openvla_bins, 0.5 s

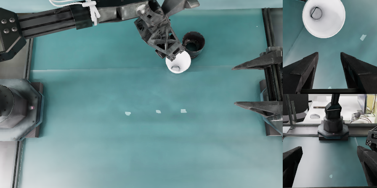R 207 -18 512, -100 3 0, -3 -97 24, 69. L 72 -122 697, 38 34 86, 56 65 -50, 27. Camera 811, -2 -26 -97

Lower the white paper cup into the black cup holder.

128 128 128 128 128 128 255 132 120 153 112 106 129 98
